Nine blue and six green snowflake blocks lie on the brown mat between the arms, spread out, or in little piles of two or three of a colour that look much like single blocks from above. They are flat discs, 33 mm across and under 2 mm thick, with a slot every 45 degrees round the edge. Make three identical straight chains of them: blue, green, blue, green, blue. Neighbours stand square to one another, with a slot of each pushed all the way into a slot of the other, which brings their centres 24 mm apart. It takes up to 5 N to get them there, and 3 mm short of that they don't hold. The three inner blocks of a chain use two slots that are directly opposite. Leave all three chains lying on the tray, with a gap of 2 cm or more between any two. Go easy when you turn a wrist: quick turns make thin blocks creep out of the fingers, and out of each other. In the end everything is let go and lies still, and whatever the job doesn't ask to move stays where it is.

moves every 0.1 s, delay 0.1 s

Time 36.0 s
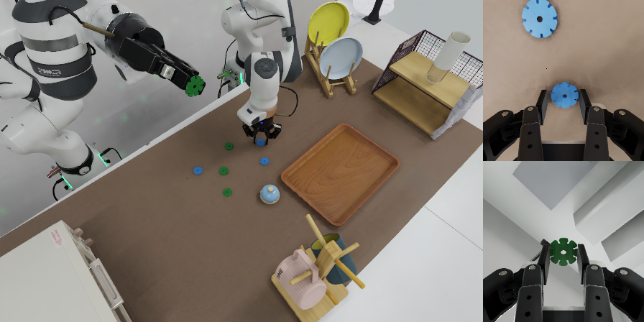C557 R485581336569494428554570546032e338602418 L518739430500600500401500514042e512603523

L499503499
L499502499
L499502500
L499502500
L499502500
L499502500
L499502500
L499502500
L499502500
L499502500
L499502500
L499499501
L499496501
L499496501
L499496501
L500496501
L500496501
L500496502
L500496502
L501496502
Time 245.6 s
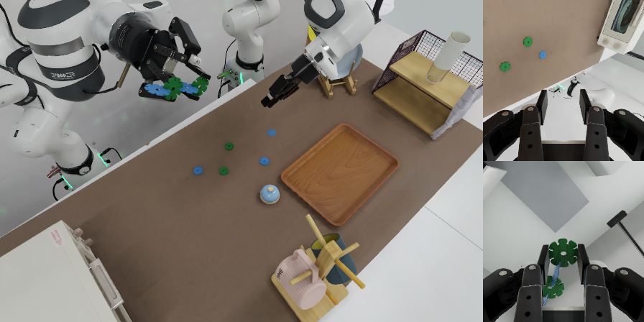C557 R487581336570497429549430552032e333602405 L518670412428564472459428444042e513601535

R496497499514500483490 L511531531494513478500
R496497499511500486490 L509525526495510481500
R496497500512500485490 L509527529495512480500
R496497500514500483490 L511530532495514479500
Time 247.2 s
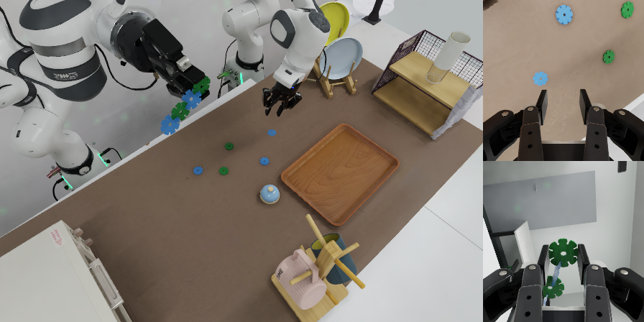C557 R487581336571496430486401491032e333602402 L527709437473596494405472488042e504601544

R493497501520500478490 L507539514501522476500
R493497501519500478490 L506540510502522477500
R492498500514500484490 L505528506501517484500
R492498500512500486490 L504527501500510490500
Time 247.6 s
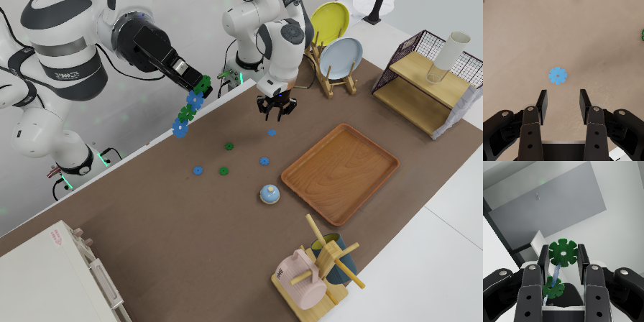C557 R488581336571496430465411471032e333602402 L528721442493600500400493506042e502601543

R492498500511500487490 L505525497499506494500
R492498501510500488490 L506526496499504496500
R492498501509501489490 L505524495500503496500
R492497501507501491490 L504521495500502497500
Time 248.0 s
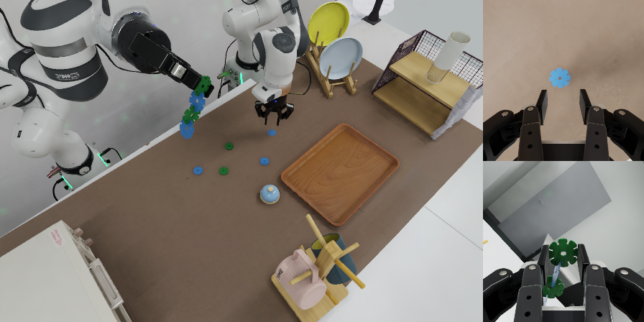C557 R488582335571495430455420460032e333602401 L528729444497600501401497511042e503601540

R491497501506501493490 L504517494499502497500
R491498501504501494490 L504514494499502497500
R491498501504501494490 L505512495499502496500
R491499501504501495490 L505511495499502496500
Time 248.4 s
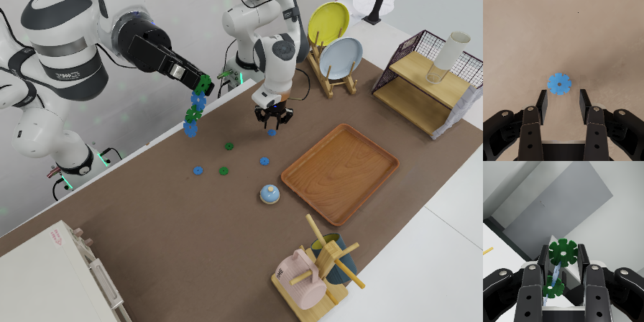C557 R488581335571495430450426455032e333602401 L528734443497600502401497511042e506601536

R492499501502501496490 L504510495499502496500
R491499501 L504510495499502497500
R491499501 L504507495499502497500
R491499501 L505505495499502497500
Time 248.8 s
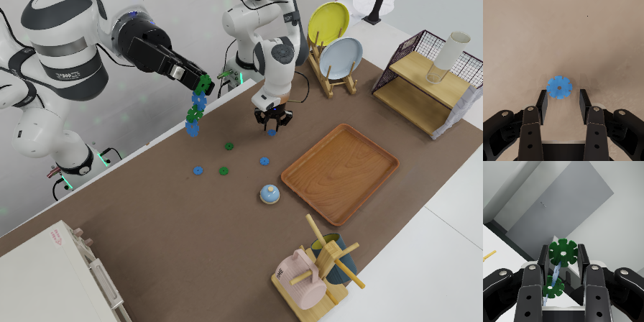C557 R488581336571495430448429453032e333602401 L528737443497600502401497511042e507601534

R491499501 L505503495498502496500
R492500501 L505501495498502496500
R493502501 L504501495498502496500
R495504501 L504500496499502497500
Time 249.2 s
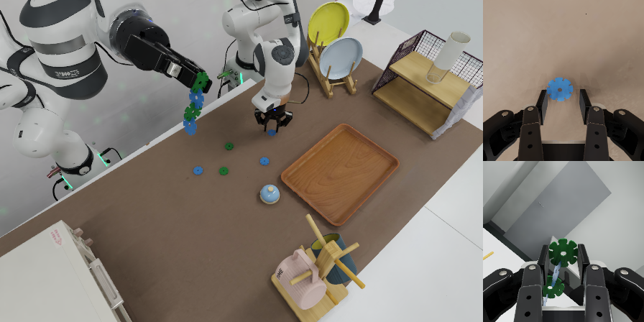C557 R487580335570494429447429454032e332602400 L529738443498600501401497512042e508601533

R496504501 L503500497499502497500
R498503501 L502501498
L502501498
hold
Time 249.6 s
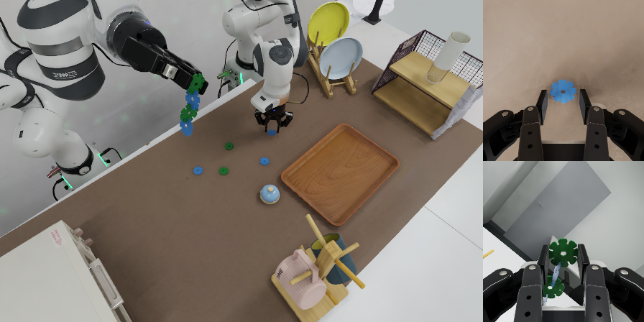C557 R485581336570494429447429454032e331603400 L529737442500600500401500513042e508601533

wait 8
L500500500
L499502499
L499503499
L499504499
L499504500
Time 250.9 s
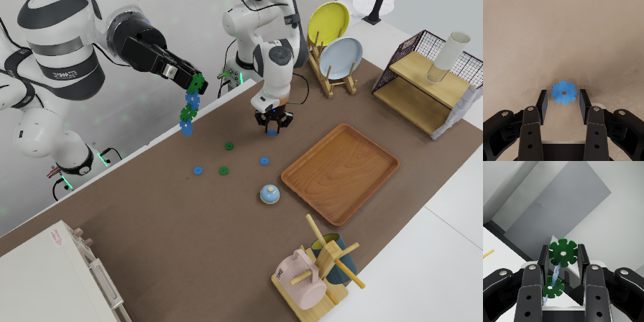C557 R485581336570494429447429454032e330603400 L530738442501600500401501514042e508601533

L499504500
L499504500
L500503500
L500503500
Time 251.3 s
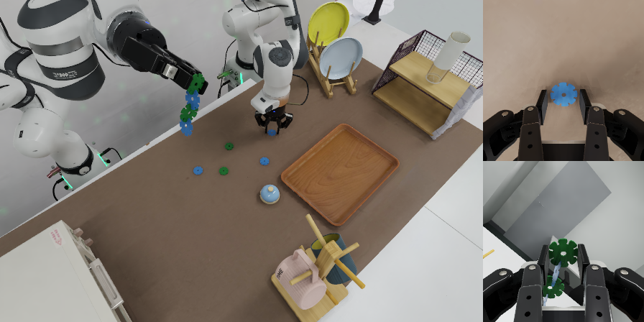C557 R485581336570494429447429454032e330603400 L529739442501600500401501514042e509602532

L500503500
L500502500
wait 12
L499502501500500501495
L499502501500500501495
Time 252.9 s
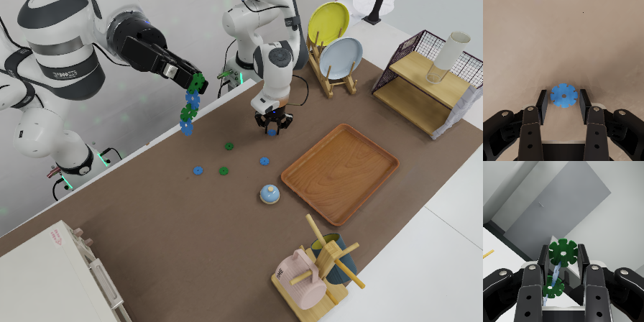C557 R485581336570494429447429454032e331603400 L529739442501600500401501513042e509602531

L499502501500500501491
L499500502500500501495
L500500502
L500501503
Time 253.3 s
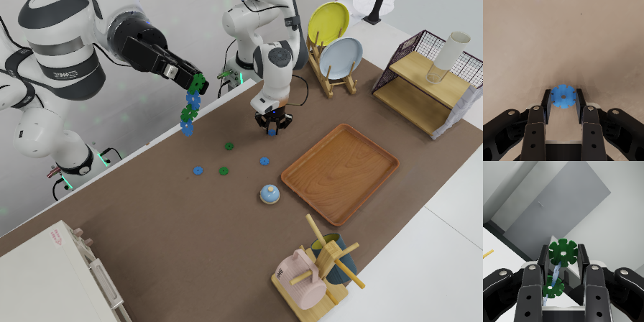C557 R486581336570494429447429454032e331603400 L529739442501600500401501514033e509602531

L500501503
L500501503
L500501503
L500501503
L500501503
L500501503
L500501503
L500501503
L500501503
L499501503
L499501503
L499501503
L499501503
L499495503501500501468
L499489503501500500468
L499473503501500500469
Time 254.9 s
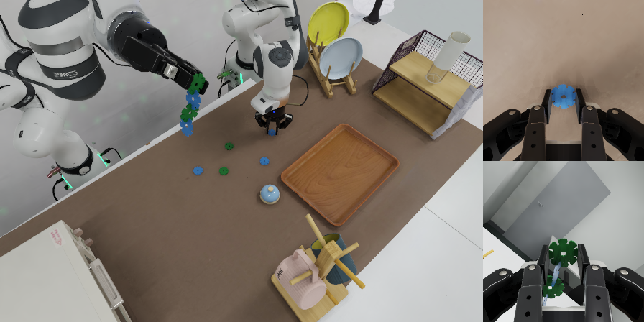C557 R486581336570494429447429454032e331603400 L529739442501600500401501513032e509602532

L499456503501500500469
L498440500497501503469
L497428496492503506490
L494424494489504508490
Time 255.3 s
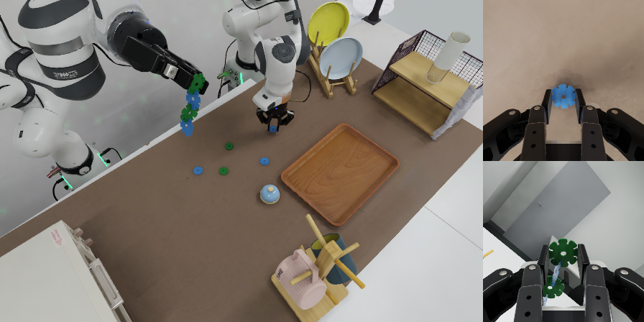C557 R486581336570494429447429454032e331603400 L531733442498600501401498512032e506601536

L491425494488504509490
L487427491487504510490
L485429488487505511490
L483431484487505511490
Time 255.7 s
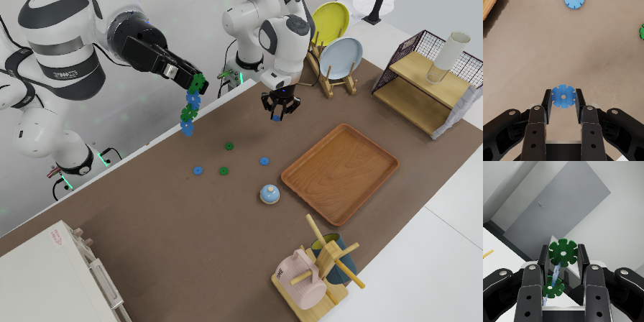C557 R486581336570494429447429454032e331603400 L532716440489599490402491515032e501601548

L482431482487506511490
L480432479487506512490
L479432478486506512490
L479433476486506512490
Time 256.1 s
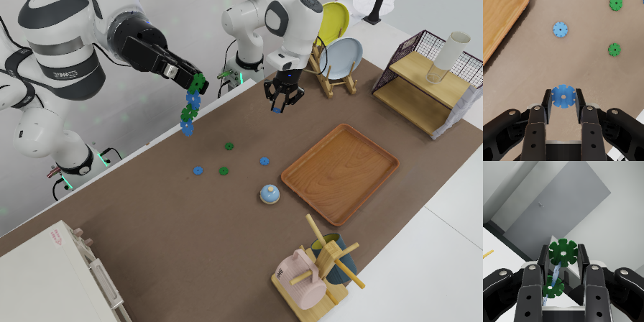C557 R486581336570494429447429454032e331603400 L530700436479596479403483519032e501601554

L478433476486506512490
L477434475486506512490
L476434474486506512490
L476434473485506512490
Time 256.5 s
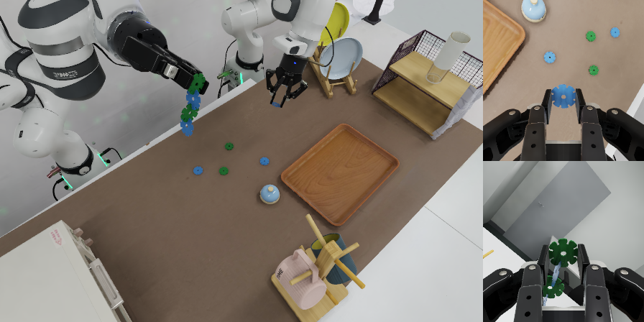C557 R486581336570494429447429454032e331603400 L528686428469589468406476524032e502602556

L476434473485506512490
L476434473485506512490
L477435472485507512490
L477435471485507512490
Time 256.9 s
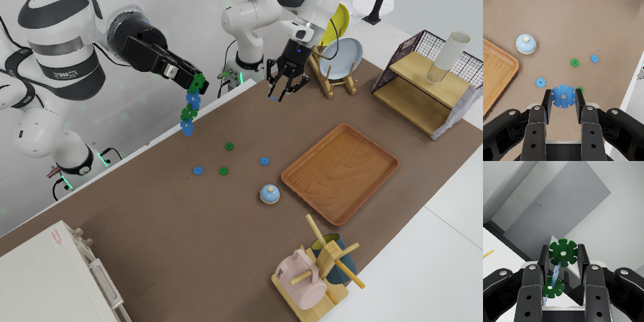C557 R486581336570494429447429454032e331603400 L525671421459581457409470530032e504601557

L478436470485507512490
L478437469485507512490
L479437468485507512490
L479437468485507512490
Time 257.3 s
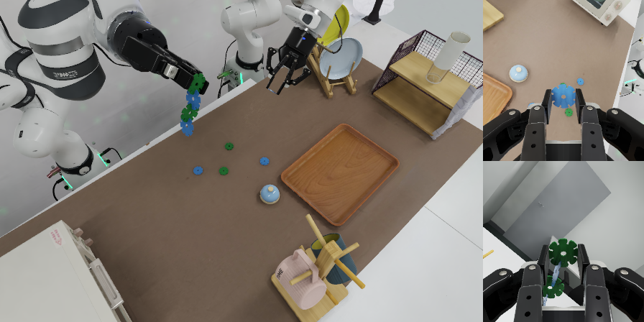C557 R486581336570494429447429454032e331603400 L522657413450569448414465536032e506601556

L480437468485507512490
L480436468485507511490
L480435468484507511490
L480434469484507511490
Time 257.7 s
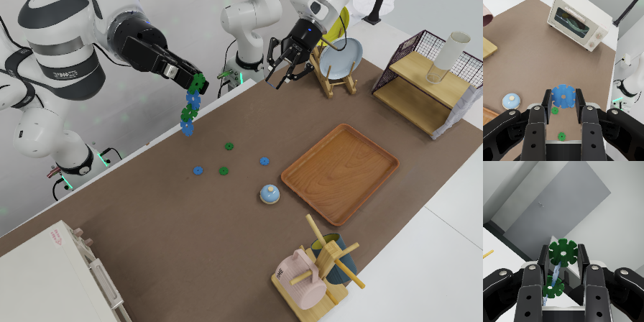C557 R486581336570494429447429454032e331603400 L520644405442556440418461543032e508601552

L480434469483507511490
L481434470483507511490
L481434470483507511490
L481433470483507511490
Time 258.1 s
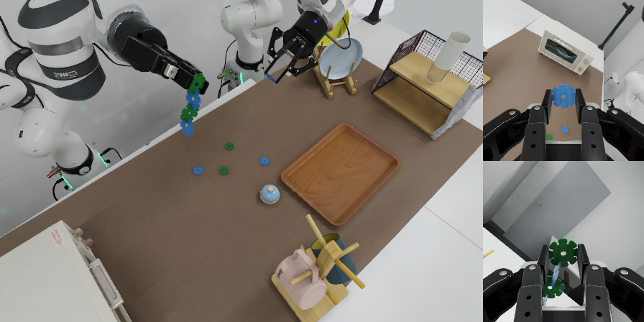C557 R486581336570494429447429454032e331603400 L519630396436540434423460550032e511600547

L481433470483507510490
L481432470482507510490
L482432470482507510490
L482431470482506510490
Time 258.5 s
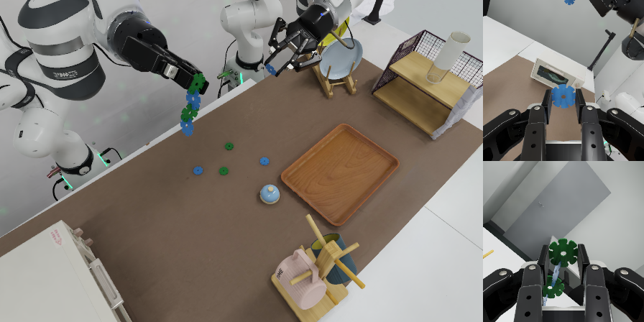C557 R486581336570494429447429454032e331603400 L517616387432524431428460556032e513601541

L482431471482506510490
L481431471481506510490
L480430472481506510490
L478431471481505510490
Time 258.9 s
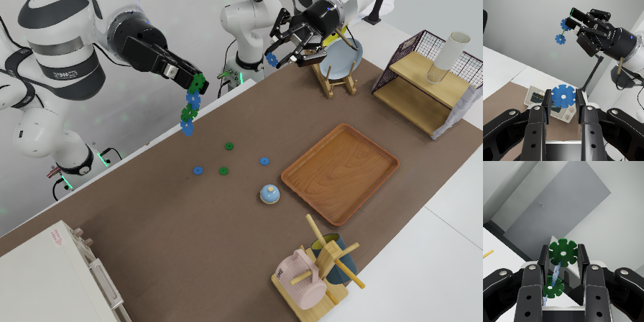C557 R486581336570494429447429454032e331603400 L516603378430506429433461563032e515601534

L476432471481505510490
L473433470481505510490
L470435468480505510490
L466438466480504510490
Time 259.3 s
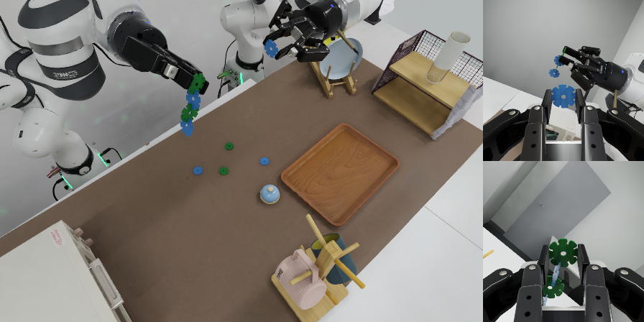C557 R486581336570494429447429454032e331603400 L514590368430488429437464569032e517603525

L463440464480503510490
L460446464481502510490
L458449465481502510490
L464457475484502507490
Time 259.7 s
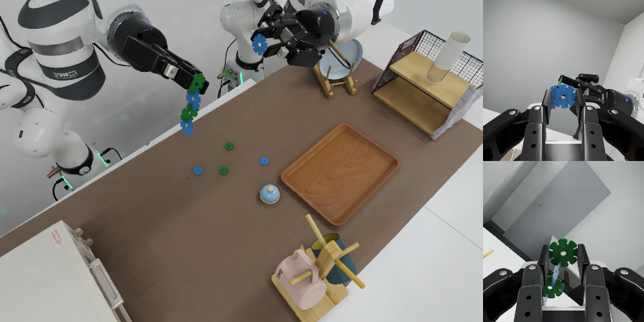C557 R486581336570494429447429454032e331603400 L508581357433470432440468574032e517607515

L464462478488503505490
L465464481490503503490
L466464484491503502490
L470465490492502502490
